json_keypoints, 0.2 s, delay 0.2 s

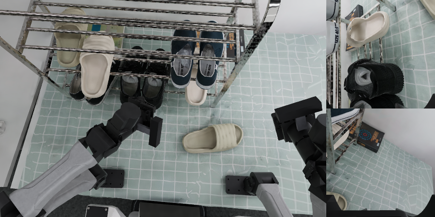R 204 -323 281, 81 -2 -59, 27 -88 40, 49. L 259 141 183, 62 -45 -64, -69 8 -72, 54. Camera 23 48 915, 30 1 -96, 5 -100 0
{"right": {"points": [107.0, -320.1, 352.0, 194.8, -292.9, 267.5, 213.2, -353.2, 295.2]}, "left": {"points": [184.9, 195.1, 260.2, 233.2, 143.4, 156.4, 284.5, 137.7, 209.7]}}

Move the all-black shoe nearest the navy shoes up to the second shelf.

{"right": {"points": [107.1, -320.1, 351.9, 194.9, -292.8, 267.4, 213.3, -353.3, 295.2]}, "left": {"points": [215.5, 173.9, 231.5, 265.3, 121.8, 128.6, 316.4, 117.2, 182.5]}}
